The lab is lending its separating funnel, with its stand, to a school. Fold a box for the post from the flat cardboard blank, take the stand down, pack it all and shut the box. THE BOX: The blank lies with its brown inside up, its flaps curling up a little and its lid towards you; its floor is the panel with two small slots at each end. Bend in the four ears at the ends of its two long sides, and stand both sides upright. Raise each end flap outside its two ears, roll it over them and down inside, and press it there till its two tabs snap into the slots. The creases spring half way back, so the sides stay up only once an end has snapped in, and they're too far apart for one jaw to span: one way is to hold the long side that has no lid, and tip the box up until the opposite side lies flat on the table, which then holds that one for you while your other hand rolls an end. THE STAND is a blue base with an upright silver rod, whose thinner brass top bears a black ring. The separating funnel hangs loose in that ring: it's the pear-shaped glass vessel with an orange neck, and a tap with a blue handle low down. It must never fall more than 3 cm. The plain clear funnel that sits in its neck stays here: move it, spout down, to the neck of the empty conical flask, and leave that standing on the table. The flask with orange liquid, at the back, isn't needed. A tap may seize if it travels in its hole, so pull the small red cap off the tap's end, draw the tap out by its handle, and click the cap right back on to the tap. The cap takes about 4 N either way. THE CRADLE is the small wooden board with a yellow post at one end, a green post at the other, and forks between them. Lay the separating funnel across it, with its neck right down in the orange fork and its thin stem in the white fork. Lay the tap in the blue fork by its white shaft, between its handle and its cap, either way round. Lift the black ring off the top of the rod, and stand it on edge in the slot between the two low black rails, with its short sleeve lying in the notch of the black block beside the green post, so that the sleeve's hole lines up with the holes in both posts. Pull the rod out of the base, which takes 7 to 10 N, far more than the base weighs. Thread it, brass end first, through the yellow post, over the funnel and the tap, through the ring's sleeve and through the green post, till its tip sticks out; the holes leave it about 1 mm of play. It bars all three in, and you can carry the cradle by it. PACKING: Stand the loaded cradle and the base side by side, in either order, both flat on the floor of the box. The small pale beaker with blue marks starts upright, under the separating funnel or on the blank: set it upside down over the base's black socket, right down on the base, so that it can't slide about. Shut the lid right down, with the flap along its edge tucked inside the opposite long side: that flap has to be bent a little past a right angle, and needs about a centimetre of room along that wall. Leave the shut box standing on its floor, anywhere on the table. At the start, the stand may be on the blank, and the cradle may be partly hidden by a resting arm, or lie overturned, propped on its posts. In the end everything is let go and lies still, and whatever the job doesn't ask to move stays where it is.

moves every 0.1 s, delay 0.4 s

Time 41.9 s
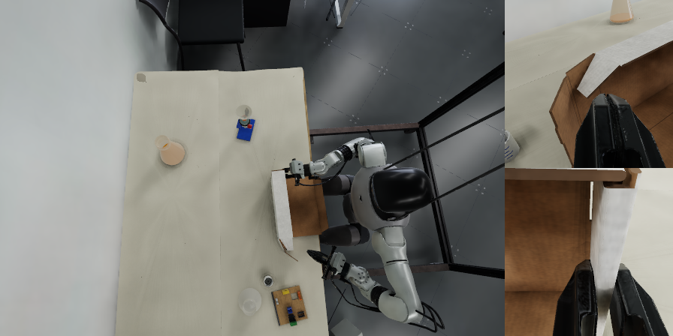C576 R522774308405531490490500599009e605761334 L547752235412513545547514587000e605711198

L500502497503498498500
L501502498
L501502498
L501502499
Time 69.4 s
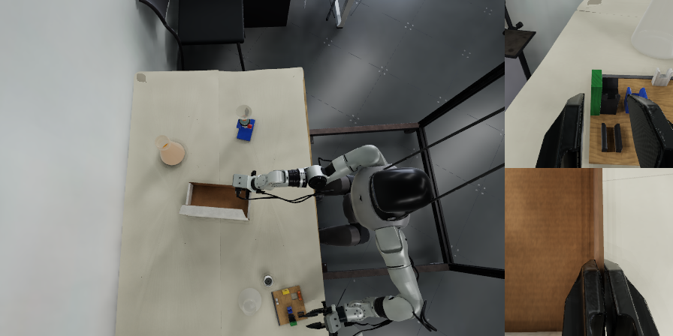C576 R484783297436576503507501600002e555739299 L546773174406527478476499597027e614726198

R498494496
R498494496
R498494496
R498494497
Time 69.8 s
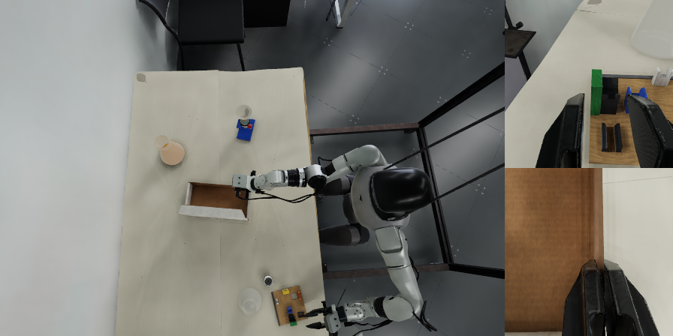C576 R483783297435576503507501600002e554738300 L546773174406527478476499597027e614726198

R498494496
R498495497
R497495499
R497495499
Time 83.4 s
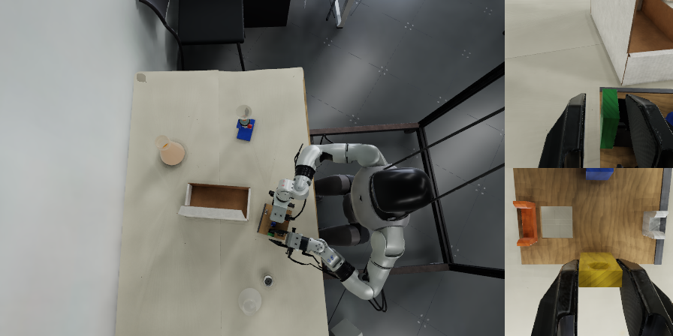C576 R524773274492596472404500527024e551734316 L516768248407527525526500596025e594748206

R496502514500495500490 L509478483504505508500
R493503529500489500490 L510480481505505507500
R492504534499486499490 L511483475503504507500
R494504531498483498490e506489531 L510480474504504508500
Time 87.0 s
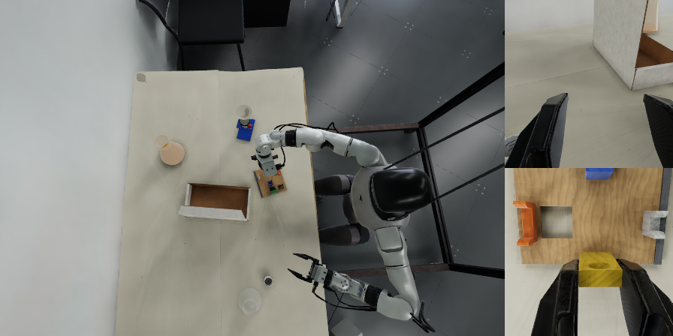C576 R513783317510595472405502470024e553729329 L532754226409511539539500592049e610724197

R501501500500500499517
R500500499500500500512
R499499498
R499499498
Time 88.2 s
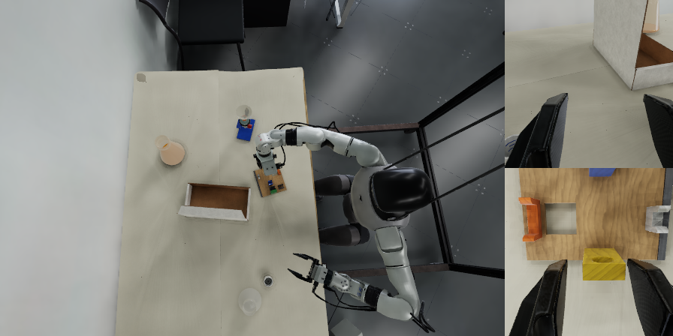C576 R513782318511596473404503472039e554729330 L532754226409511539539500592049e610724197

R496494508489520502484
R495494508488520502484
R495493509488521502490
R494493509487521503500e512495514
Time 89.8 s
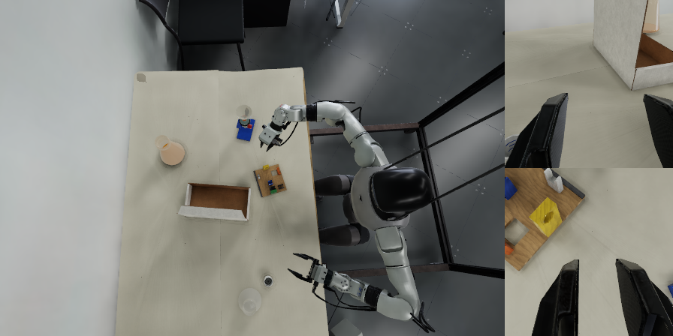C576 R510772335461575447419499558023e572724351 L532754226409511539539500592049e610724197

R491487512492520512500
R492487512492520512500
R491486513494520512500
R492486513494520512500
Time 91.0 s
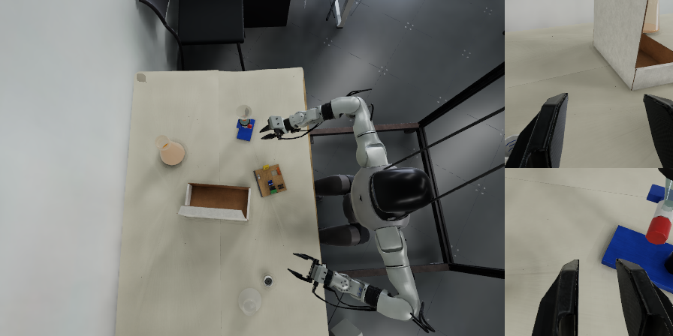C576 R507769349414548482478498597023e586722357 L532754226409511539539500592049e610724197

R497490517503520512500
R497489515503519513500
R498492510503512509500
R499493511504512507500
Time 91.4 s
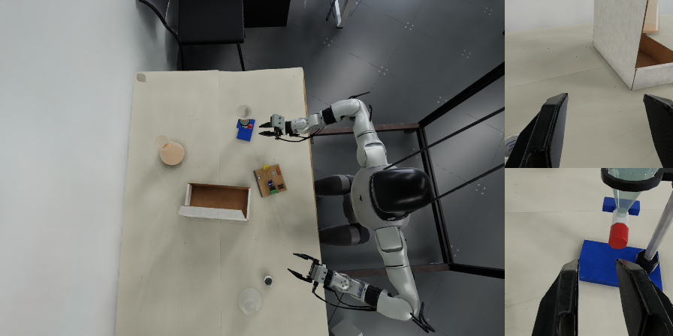C576 R505767355407535507507497600023e588728357 L532754226409511539539500592049e610724197

R499493511504512507500
R499494510503512507500
R499493512503512507500
R499493512503512507500
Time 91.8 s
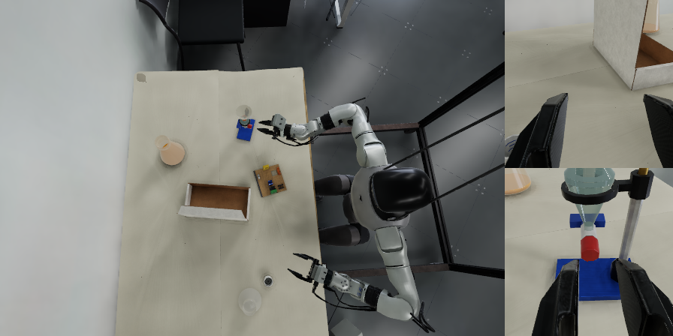C576 R505765359407524527527497596023e587734356 L532754226409511539539500592049e610724197

R499494511503512507500
R500494509503509506500
R501495506503505504500
R501495503502502502500
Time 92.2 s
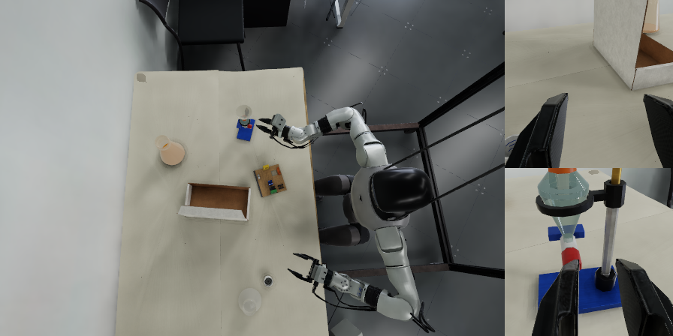C576 R504764362410517541541498591023e585738354 L532754226409511539539500592049e610724197

R500495501
R500495500
R499496499
R499496500
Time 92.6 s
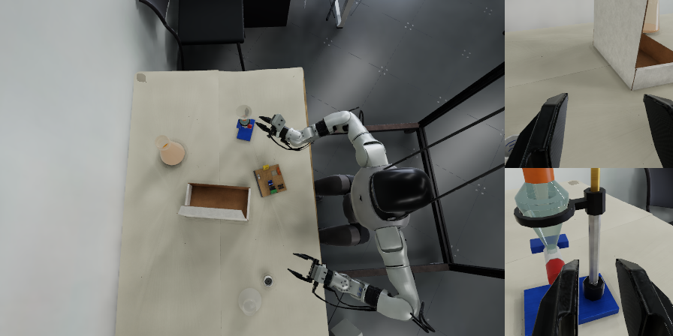C576 R504764364414512550550499586023e584741352 L532754226409511539539500592049e610724197

R500497501
hold
hold
hold
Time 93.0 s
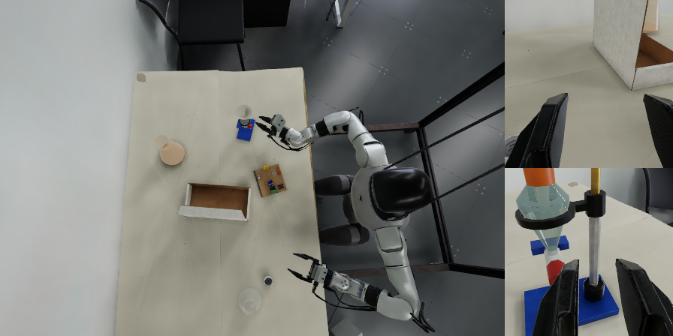C576 R504764364414512550550499586023e584741352 L532754226409511539539500592049e610724197

hold
R490503505
R482506509
R483507509
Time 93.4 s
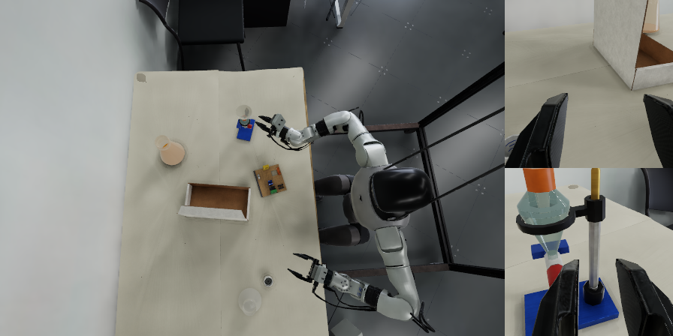C576 R504763364414511550550499586023e584741352 L532754226409511539539500592049e610724197

R487508510
R487506509
R486505508
R491504505
R493504504
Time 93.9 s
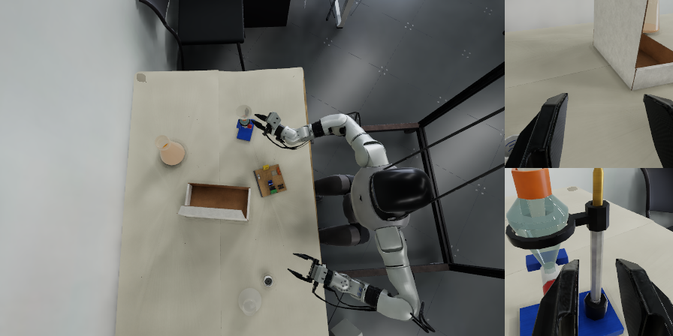C576 R499763367414510551551499586023e580742350 L532754226409511539539500592049e610724197

R493503502
R491503502
R492503502
R492503503
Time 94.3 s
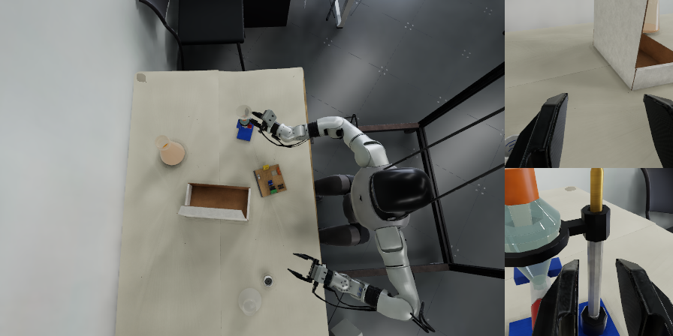C576 R495764370415510551551499586023e577743347 L532754226409511539539500592049e610724197

R492503503
R494502501
R496502499
R498502497
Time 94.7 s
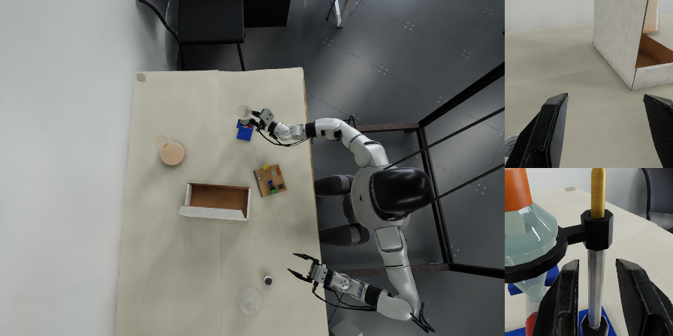C576 R493765371415510551551499586023e574744346 L532754226409511539539500592049e610724197

R498501497
R498501496
R498501496500499500476
R498500497500500500476
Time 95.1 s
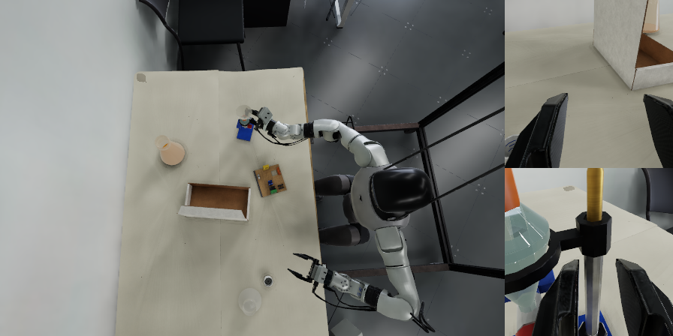C576 R491765373415511551552499586023e573744345 L532754226409511539539500592049e610724197

R499500498500500500489
R499500498500500500490
R499499499500500500490
hold
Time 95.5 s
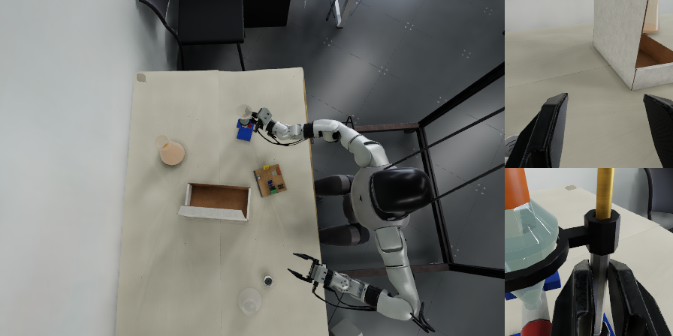C576 R491765372414511551551498586010e573744344 L532754226409511539539500592049e610724197

hold
hold
hold
hold
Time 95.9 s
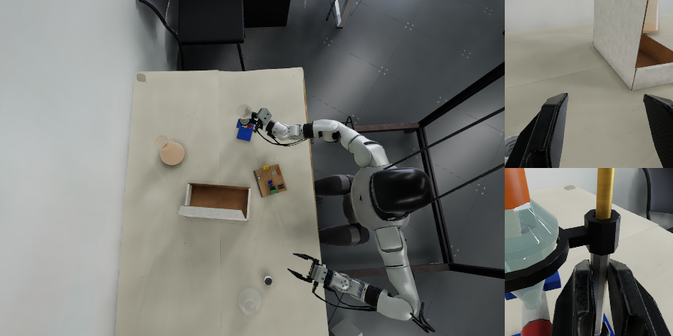C576 R491765372415511551551498586010e573744345 L532754226409511539539500592049e610724197

R501485497
R503470495
R502472496
R503470493498499503490
R505469490498498503490
R509466482499493503490
R509471473499489503490
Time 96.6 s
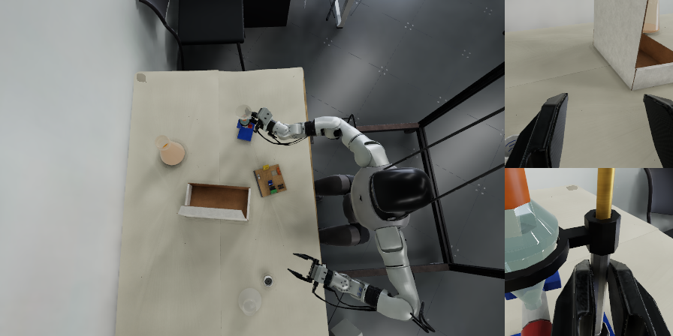C576 R491763371414512550550496586010e574742347 L532754226409511539539500592049e610724197

R512480465498485503490
R512483462498484504490
R508485471498488505490
R507483471498488505490
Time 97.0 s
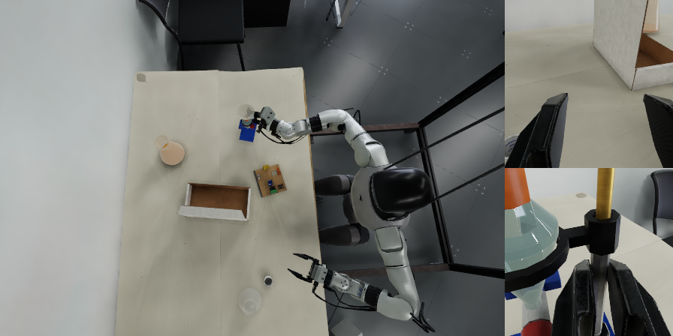C576 R494754365412513545545496589010e578736352 L532754226409511539539500592049e610724197

R509484469498486505490
R509485475499488504490
R508485471498487505490
R508485469499487505490e507498502
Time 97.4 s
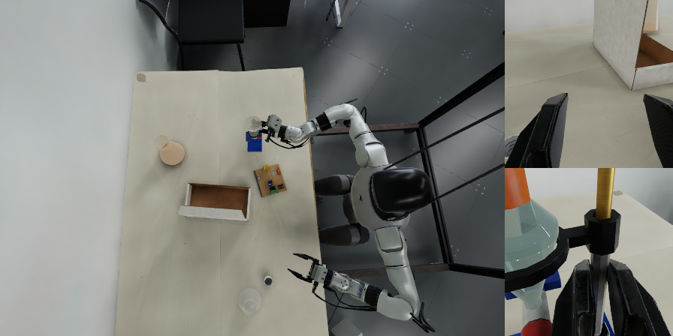C576 R498752353405515528528496596010e583732355 L532754226409511539539500592049e610724197

R507486473499489504490
R506486471499487504490
R506487467500486504490
R505489472499488504490
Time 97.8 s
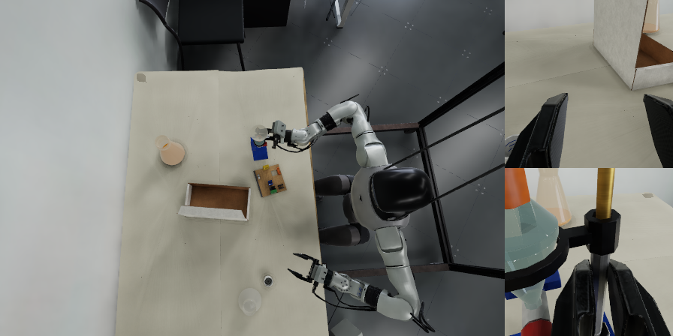C576 R502751343402515513512498599010e586730356 L532754226409511539539500592049e610724197

R506491470500487503490
R506492466500486503490
R505492469500487503490
R504492468499487503490
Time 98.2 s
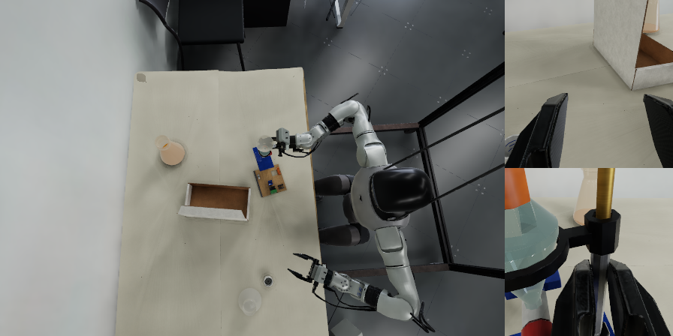C576 R504750333401514498498499600010e587729357 L532754226409511539539500592049e610724197

R504494465499486502490
R503494468499487502490
R504495468499487502490
R504496466499486501490
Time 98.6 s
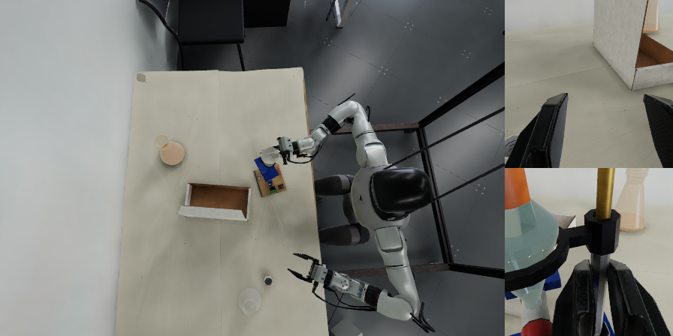C576 R507749320403513480480499598010e586730356 L532754226409511539539500592049e610724197

R504495469499487502490
R505496468499487502490
R505496465499486501490
R504495468499487501490
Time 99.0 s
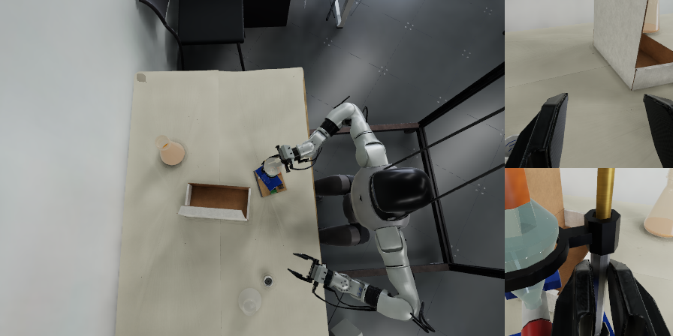C576 R508749311406513467467499594010e584732355 L532754226409511539539500592049e610724197

R504496470499488501490
R504498467499487501490e488513489
R503496470499488502490
R502497470499488502490
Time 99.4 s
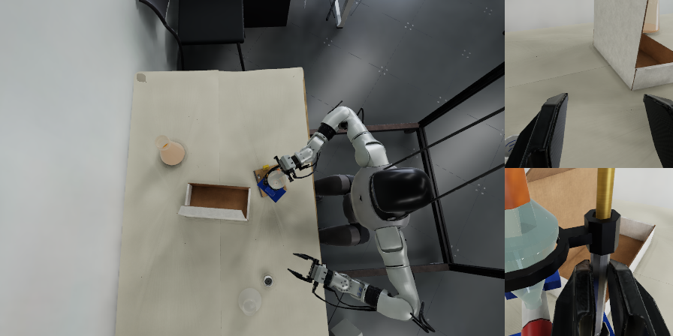C576 R510748296415513449448500586010e580735353 L532754226409511539539500592049e610724197

R501498468500487502490
R502497469498488501490
R501500470499488501490 L501491504500504501534
R501501467499486501490 L502482507501507502534
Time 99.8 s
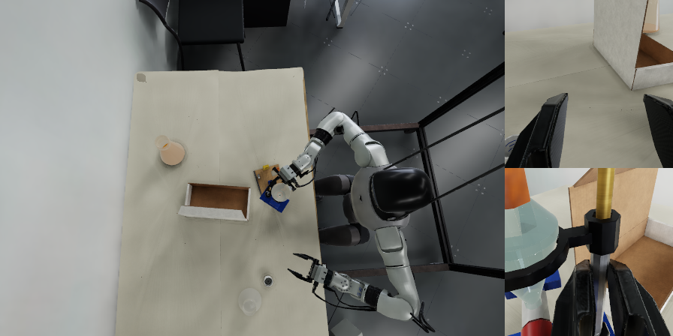C576 R512749285424513436435500576010e575739349 L532754226409511539539500592049e610724197

R501499471498488501490 L502481507502507502521
R499501472498489501490 L501476508504507504500
R499502468498487501490 L501474509504508504500
R499499471498489501490 L501477507503507504500
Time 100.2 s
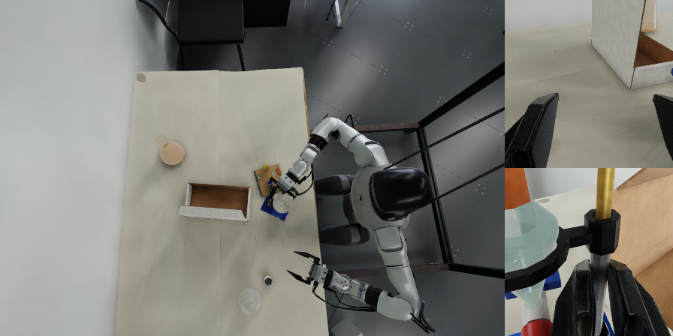C576 R513750273436513425424500565010e570741344 L533753227410512541542500591071e610722197

R498500472498489501490 L500473507504507506500
R497501468498487501490 L500470504504506507500
R498499471497489501490 L501481501503504503500
R497501472497489501490 L503482500503504502500
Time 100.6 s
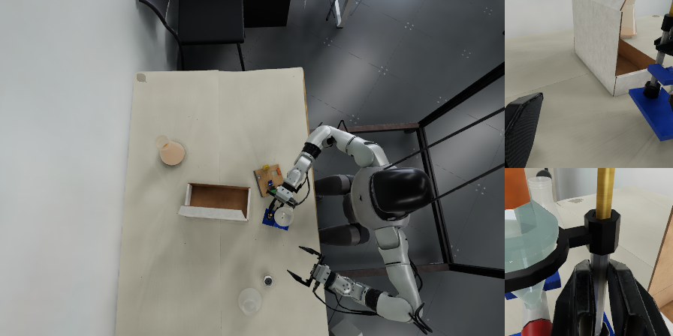C576 R513752262449514415414500551010e565743337 L534747230414511551551500586082e605713198

R497502471497489501490 L504483502503506501500e505491503
R498499473497490502490 L503484502502505501500e508493502
R496503482497493502490 L502498497
R496507487498495501490 L501508495501499496500
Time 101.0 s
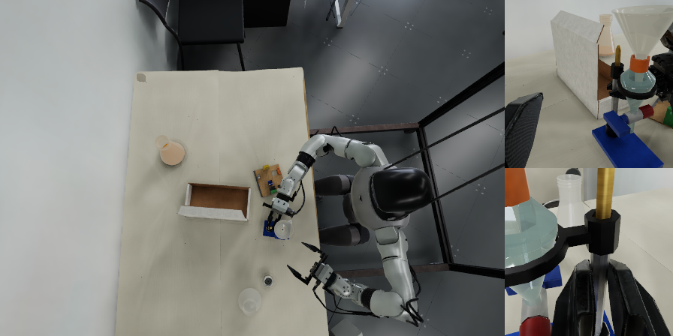C576 R513755252462515409408500539010e560744329 L534738233420504559559501580082e597704202

R498503487497495501490 L500505496
R499502492497497502490 L500502497
R498502496496499502490 L500501498
R500502496496499502490 L499501497e508504497
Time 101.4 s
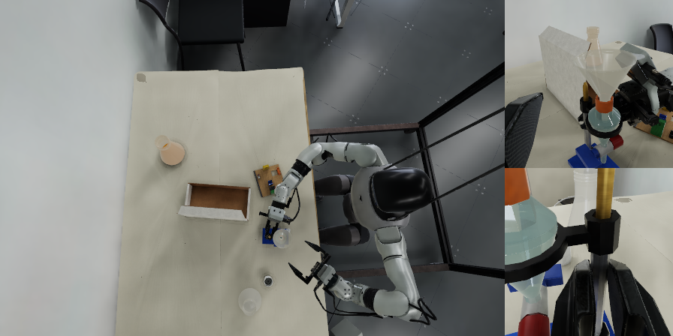C576 R513759244472515405404501528010e557745321 L535733235424500564564500576082e599702203

R500502497496500501490 L499500498e509505496
R500501498497500501490 L501504499
R501500497497500501490 L502507499499500497500
R501500496497499501490
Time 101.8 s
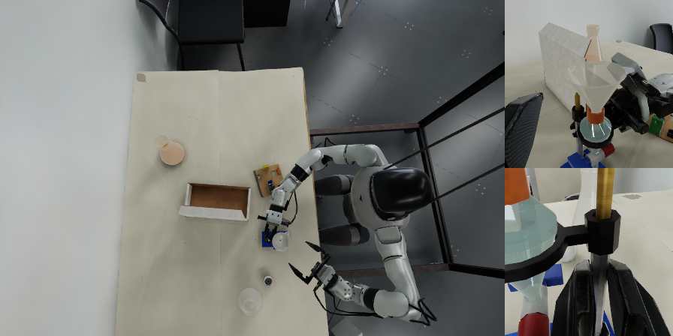C576 R513763241475515404403500525010e557746316 L535733235423500564564499577082e599702202

R501502496497499500490 L499497501
R501501497 L499498501
R501500498
hold
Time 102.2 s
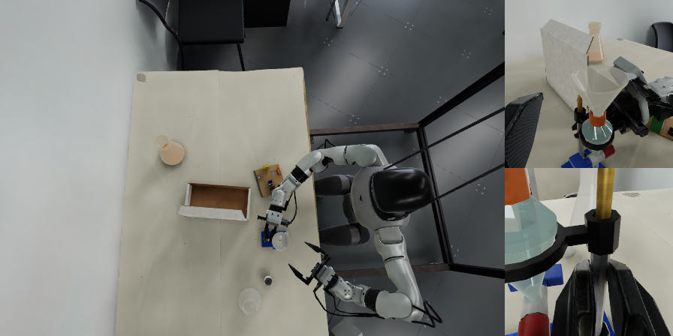C576 R513765241475514404403500525010e558747315 L535734234423502564564498577082e601703202

hold
hold
hold
hold
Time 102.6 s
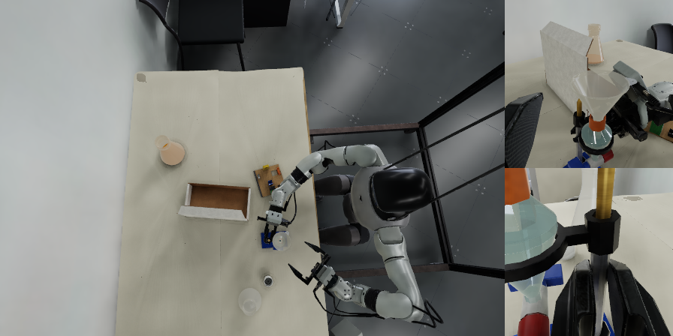C576 R513765241476512404403499524010e558747314 L535734234423501564564498577082e601704201

hold
R501500499500500500514
R501500499500500500513
R501499499500500500511
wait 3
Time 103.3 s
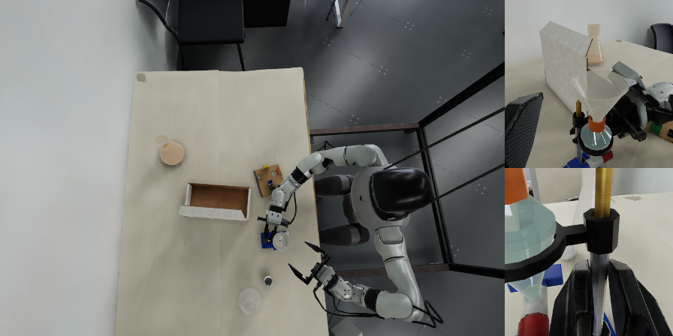C576 R513765241476512404403500524016e558747313 L535734234423501564564498577082e601704201

L495502502500507500500
L491504503500514500500
R503499515 L486505502499517501500
R507497529 L486505502497518500500
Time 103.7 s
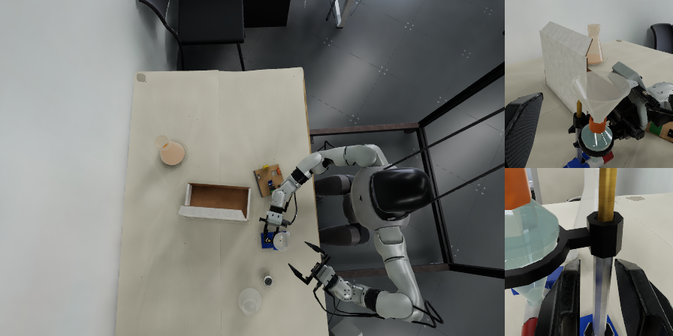C576 R513765240476512404403500524022e558747313 L535733234423501564564498577082e602705201

R507496526 L490506501496513499500
R513494517501496499514 L491508500496513498500
R514495517503495499514 L491508501497514498500
R510497516503496499508 L492506501499510499500
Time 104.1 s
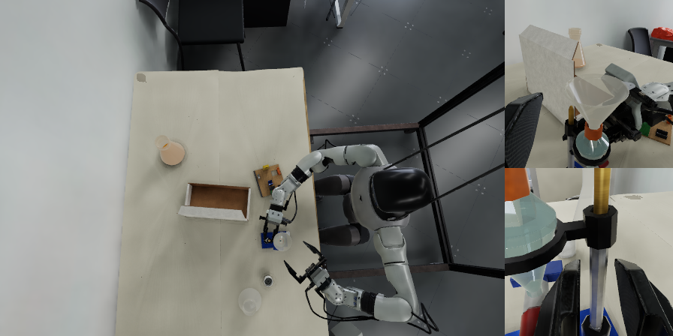C576 R513765242476512404403500524022e558747315 L533734236432498573573497568082e603714198

R514500507506492498500 L492511504498507497500
R514502503509490497500 L491508508499506498500
R512502504510491498500 L491504509499506500500
R510501502508493498500 L494505507499503499500
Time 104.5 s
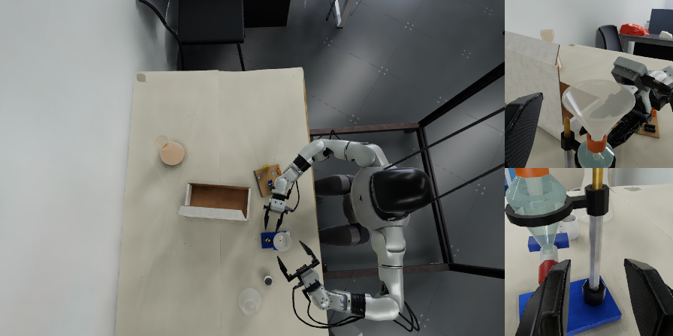C576 R516765253478516404403499523035e560746326 L528735238449498586586499551082e599727197

R508501502506495499500 L496503507
R506500503505496499500 L496500508
R505499503504496499500 L495498508
R504499502504496499500 L496497508
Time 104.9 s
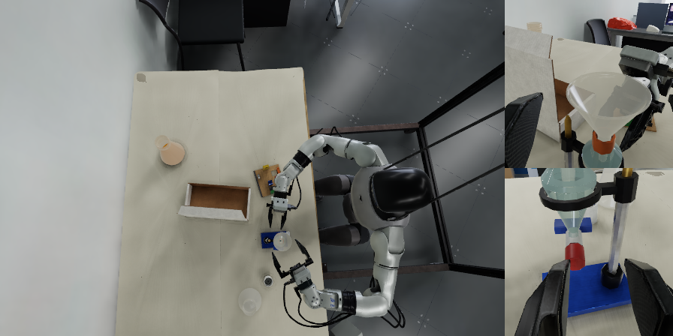C576 R521766254488525404401500512035e560743329 L525739240455501589589498545082e593732199

R504499502504496499500 L496497509
R503499502504497500500 L497497508
R501498502502498500500 L498497506
R499498500 L500496503
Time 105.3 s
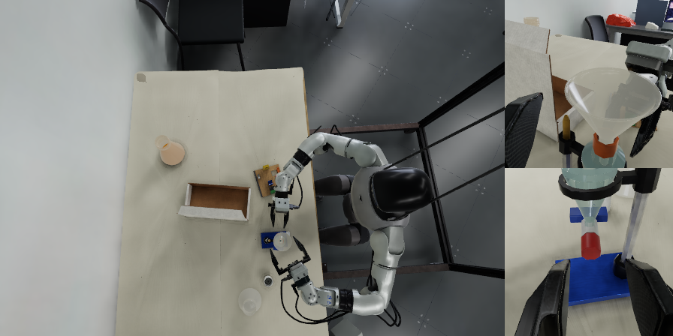C576 R524767255494532405400501507035e559742330 L524740242455502589589497545082e592733199

R498497500 L500495502
R497497500 L500494501
R497497500 L500495501500500502464
R497497501 L500494501500500502464
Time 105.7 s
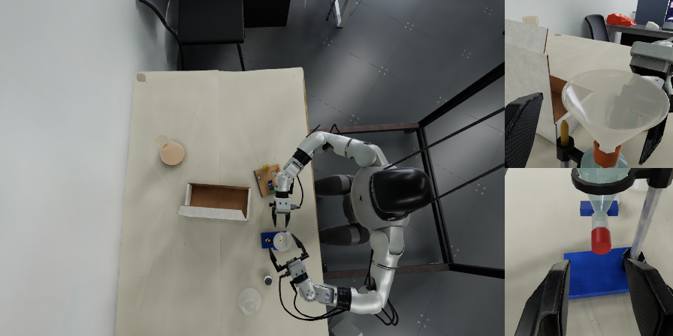C576 R526767256498536407400501503035e558740331 L523741244455502589589497545082e591734200

R498498501 L500495501500500502477
R498498500 L500496500500500501488
R499499500 L499497499500500501488
L500498499500500501488
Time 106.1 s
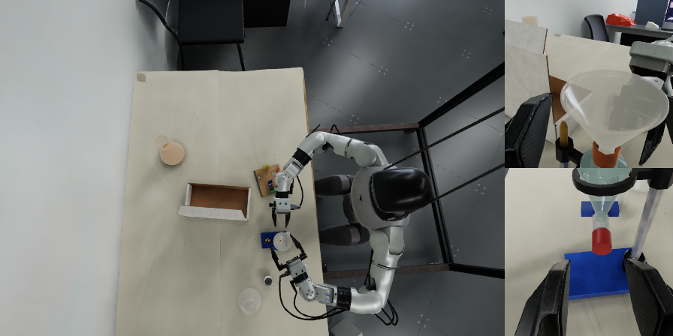C576 R525767256498536407400501503035e558740331 L523741245455502589589497545064e591734200

hold
hold
hold
hold
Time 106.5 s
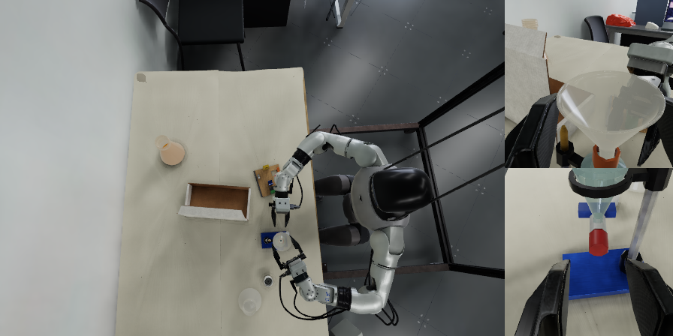C576 R525767256498535407400501503035e558740331 L523740245455502589589498545059e591734200

L500486499
L500471500
L500459501
L500457502
L495471492502494499490
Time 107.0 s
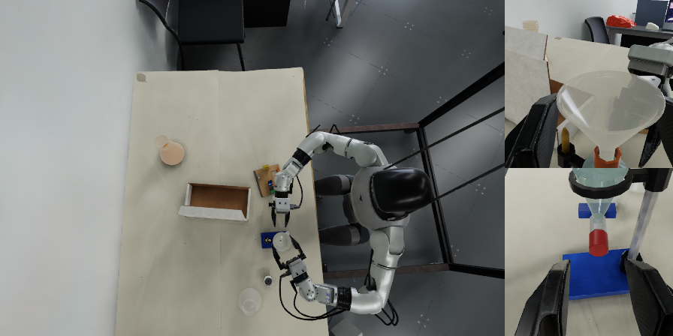C576 R525767256498535406400501503035e558740331 L523739245455501589589499545059e590734200

L490483482502487499490
L485494473502482499490
L483497470501480500490
L482498467501478501490
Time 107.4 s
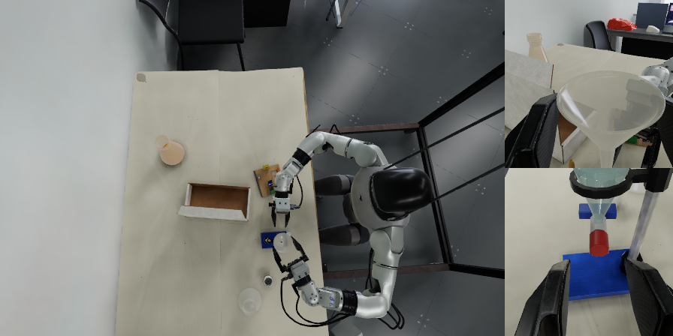C576 R525767256498535406400501503035e558740331 L522727244454502589589500546059e591727199

L481498465501477501490
L481498465501478501490
L482498466501478501490
L482499464500477501490
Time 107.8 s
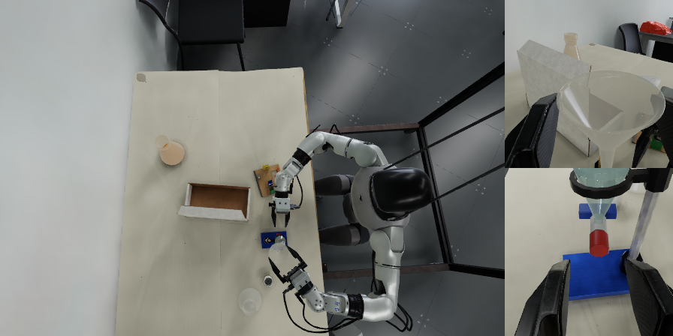C576 R525767256498535406400501503035e558740331 L518725236439502579579498561059e594724198

L482499463500477501490e501505500
L482499463500477501490e498508500
L482501462500477500490
L482501462499477500490
